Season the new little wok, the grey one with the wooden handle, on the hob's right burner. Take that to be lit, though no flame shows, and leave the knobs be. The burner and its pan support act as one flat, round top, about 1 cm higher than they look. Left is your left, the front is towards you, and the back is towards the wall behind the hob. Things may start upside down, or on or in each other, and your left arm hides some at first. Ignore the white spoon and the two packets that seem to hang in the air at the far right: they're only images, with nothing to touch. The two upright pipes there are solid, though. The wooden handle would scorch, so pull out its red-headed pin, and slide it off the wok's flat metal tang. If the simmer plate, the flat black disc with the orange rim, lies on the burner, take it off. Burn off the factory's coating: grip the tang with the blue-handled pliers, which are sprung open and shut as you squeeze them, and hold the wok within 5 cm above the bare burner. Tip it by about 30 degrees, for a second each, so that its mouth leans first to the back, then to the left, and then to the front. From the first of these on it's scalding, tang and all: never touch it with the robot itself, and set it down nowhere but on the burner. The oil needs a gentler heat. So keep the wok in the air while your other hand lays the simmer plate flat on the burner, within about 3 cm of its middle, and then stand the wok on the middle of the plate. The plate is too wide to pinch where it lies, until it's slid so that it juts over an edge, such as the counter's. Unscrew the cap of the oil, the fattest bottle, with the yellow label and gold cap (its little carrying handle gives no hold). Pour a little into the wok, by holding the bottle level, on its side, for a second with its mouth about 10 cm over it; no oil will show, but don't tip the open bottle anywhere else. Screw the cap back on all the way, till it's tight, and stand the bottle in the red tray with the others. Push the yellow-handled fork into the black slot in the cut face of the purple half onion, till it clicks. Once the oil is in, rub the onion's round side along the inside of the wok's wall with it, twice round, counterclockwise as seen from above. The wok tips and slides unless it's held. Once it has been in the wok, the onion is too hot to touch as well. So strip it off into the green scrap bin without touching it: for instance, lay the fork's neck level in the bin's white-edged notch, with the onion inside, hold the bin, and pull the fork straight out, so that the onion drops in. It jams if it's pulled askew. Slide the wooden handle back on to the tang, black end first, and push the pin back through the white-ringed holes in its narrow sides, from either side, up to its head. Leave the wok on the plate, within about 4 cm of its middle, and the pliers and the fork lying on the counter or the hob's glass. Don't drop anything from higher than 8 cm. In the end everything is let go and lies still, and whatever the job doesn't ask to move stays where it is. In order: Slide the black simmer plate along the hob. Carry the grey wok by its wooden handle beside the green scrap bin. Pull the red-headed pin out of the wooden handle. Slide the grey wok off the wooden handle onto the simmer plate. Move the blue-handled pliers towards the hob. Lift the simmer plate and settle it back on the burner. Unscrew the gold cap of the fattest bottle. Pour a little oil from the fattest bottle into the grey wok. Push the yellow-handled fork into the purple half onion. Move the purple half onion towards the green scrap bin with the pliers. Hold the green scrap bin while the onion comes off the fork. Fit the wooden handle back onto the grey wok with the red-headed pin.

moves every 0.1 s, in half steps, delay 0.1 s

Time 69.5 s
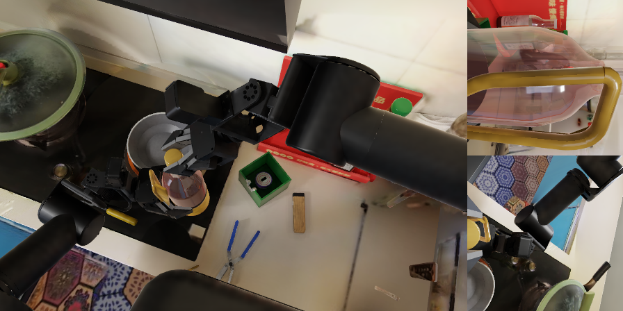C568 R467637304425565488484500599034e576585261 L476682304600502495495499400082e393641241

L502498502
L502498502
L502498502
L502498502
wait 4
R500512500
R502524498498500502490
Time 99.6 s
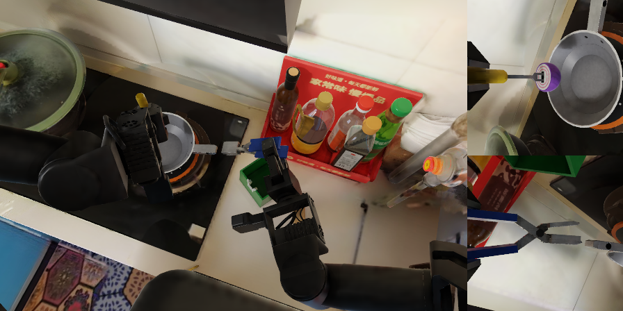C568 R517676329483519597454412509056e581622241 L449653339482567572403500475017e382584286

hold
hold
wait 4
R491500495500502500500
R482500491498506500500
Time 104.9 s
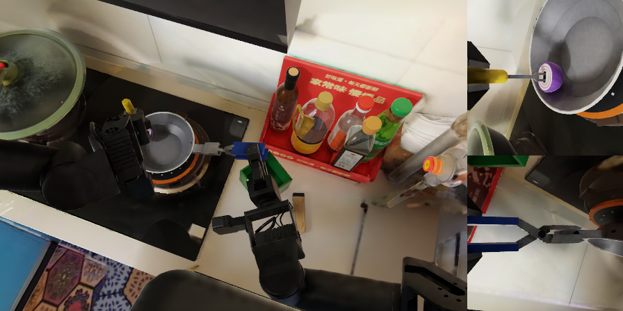C568 R507681328483514597467406508036e573633235 L436670345482566573403501476017e379588282

L492504432
L502506433
L519508436
L530508440
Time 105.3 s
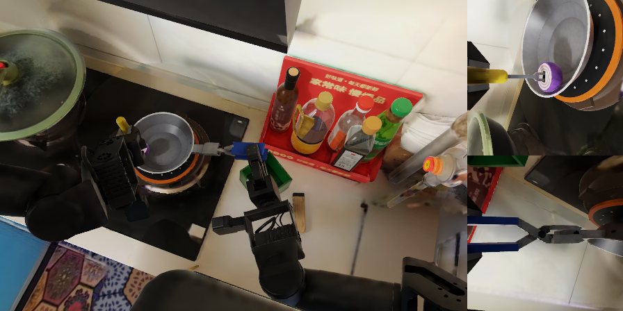C568 R507681328482514597467406508036e573633235 L436670333482565574403502475017e377589279

L546510447
L554510458
L562508473
L567506486
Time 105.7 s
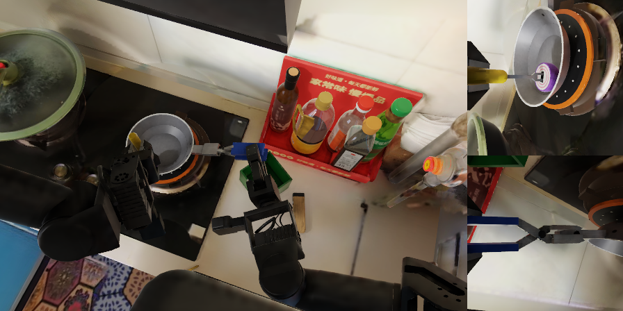C568 R507681328482514597467406508036e573633235 L444670325481566573403501474017e383593285

L566504505
L564504517
L557500533
L552500542
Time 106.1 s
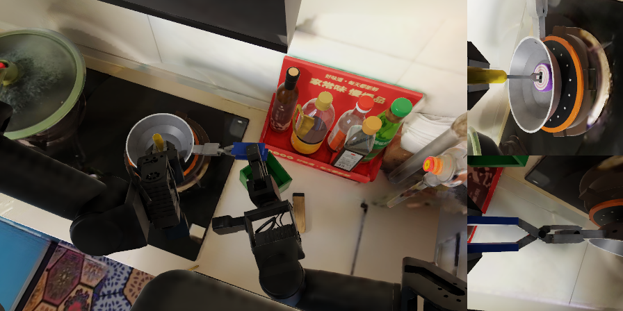C568 R507681328483514597467406508036e573633235 L456671326481566572403501474017e394596293

L540496554
L531494560e532482521
L513494565e519478515
L504492568
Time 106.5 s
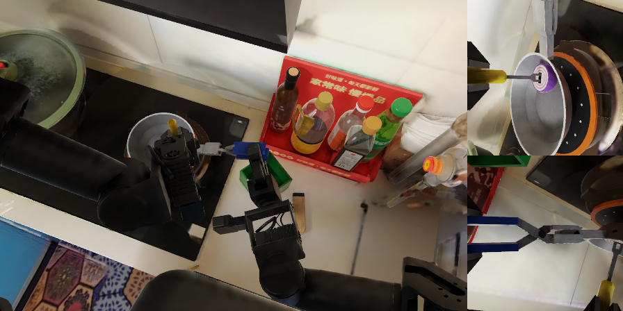C568 R508681328483514598467406508036e573633235 L462672336481567572403500474017e400595297

R497502496 L487492565
R495500497 L475490563
R495500497 L457492554
R495500497 L447492546
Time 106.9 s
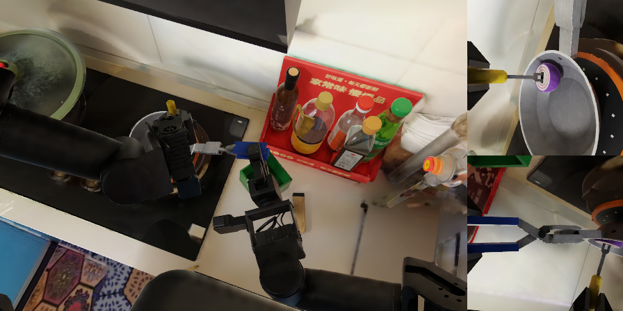C568 R508681328483514598467406508036e573633235 L460672347482567572403501476017e398591297

R496500499 L437494531
L430496518
L429498500
L433498487
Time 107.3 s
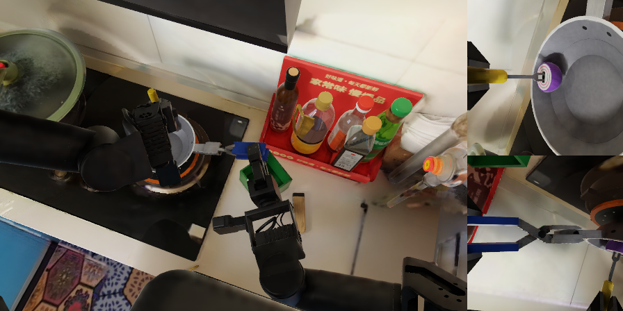C568 R508681328483514597467406508036e573633235 L448671353482566573403501476017e390589292

L438500472
L443500463
L453502451
L462502444
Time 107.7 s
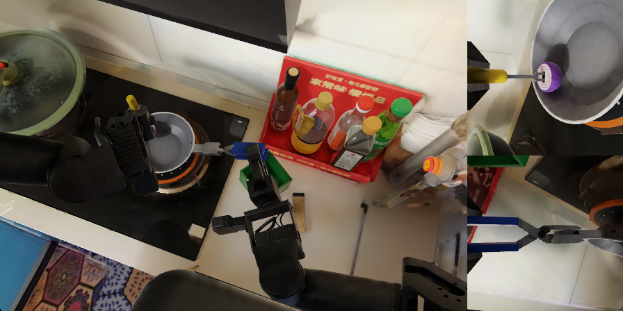C568 R507681328483515597467406508036e573633235 L438671347483566573403501476017e381588284

L477502437
L488504433
L506506432
L517508434
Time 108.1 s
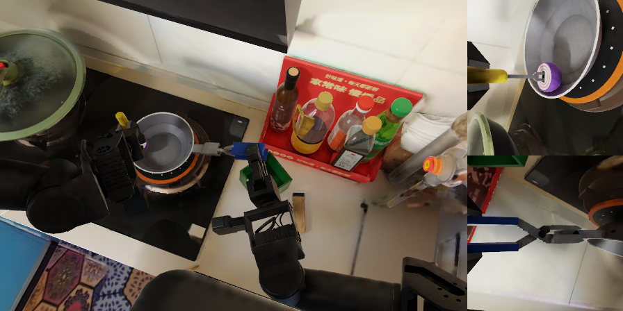C568 R507681328482515597467406508036e573633235 L435670336482565574403502475017e376589279

L534510441
L544510448
L556508460
L562508471
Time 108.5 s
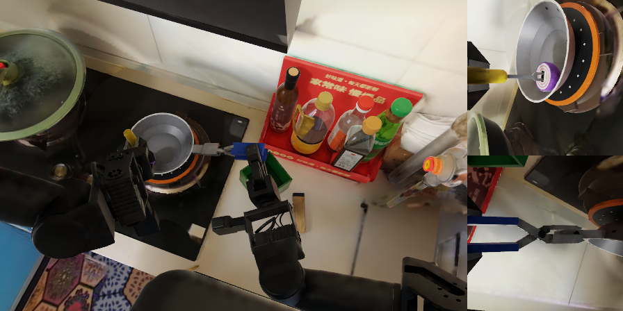C568 R507681328482515597467406508036e573633235 L441670326481565573403501474017e381592283

L567506488
L567504502
L562502519
L558500530
